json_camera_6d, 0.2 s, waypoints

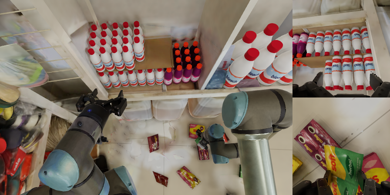R 387 286 1135, 8 37 93, -75 -60 30, 53. L -130 -21 582, 15 -58 80, -99 -9 12, 88. Camera 1253, -7 -37 -93
{"right": {"position": [0.387, 0.286, 1.135], "rotation": [-0.661, 0.714, -0.230, -0.747, -0.595, 0.297], "gripper": 0.053}, "left": {"position": [-0.130, -0.021, 0.582], "rotation": [-0.005, 0.809, 0.588, -0.989, -0.090, 0.116], "gripper": 0.088}}

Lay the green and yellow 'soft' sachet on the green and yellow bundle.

{"right": {"position": [0.474, 0.333, 1.100], "rotation": [-0.856, 0.500, -0.131, -0.511, -0.783, 0.354], "gripper": 0.043}, "left": {"position": [-0.130, -0.021, 0.582], "rotation": [-0.005, 0.809, 0.588, -0.989, -0.090, 0.116], "gripper": 0.088}}
